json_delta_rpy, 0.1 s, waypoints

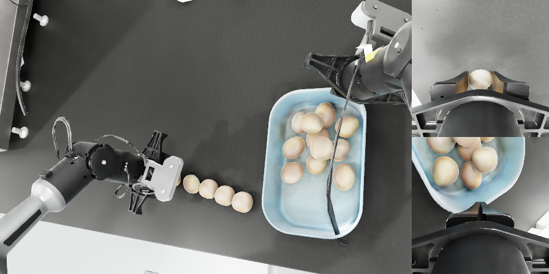R 398 -62 71, 15 60 -79, 23 75 62, 0. L 241 285 29, 2 0 -100, 97 -24 2, 39. Camera 172 -218 693, 19 53 -83, 12 -85 -52

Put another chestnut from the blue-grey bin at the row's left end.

{"right": {"position": {"x": -0.5, "y": -1.3, "z": -3.2}, "rotation": {"roll": -0.6, "pitch": 0.6, "yaw": 0.1}}, "left": {"position": {"x": 0.2, "y": -0.8, "z": -6.9}, "rotation": {"roll": -0.1, "pitch": 0.7, "yaw": 0.3}, "grip": 0.20}}
